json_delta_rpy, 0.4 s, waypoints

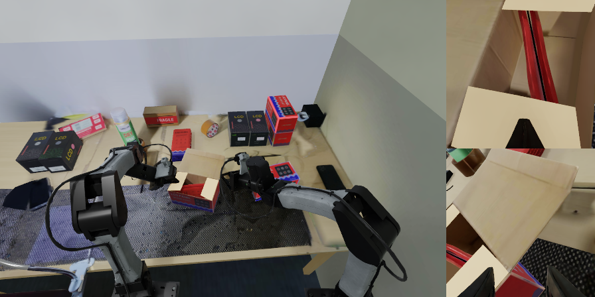R 380 56 135, 55 69 -47, 54 -73 -43, 37. L 360 261 117, 17 -74 -65, -98 -5 -19, 0. Camera -106 49 810, 68 3 -73, 4 -100 -1

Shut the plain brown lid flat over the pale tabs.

{"right": {"position": {"x": 53.6, "y": -11.8, "z": -4.2}, "rotation": {"roll": 21.8, "pitch": 27.5, "yaw": -17.3}, "grip": 0.58}, "left": {"position": {"x": -5.5, "y": 4.3, "z": -21.6}, "rotation": {"roll": 3.0, "pitch": 3.4, "yaw": -0.4}}}
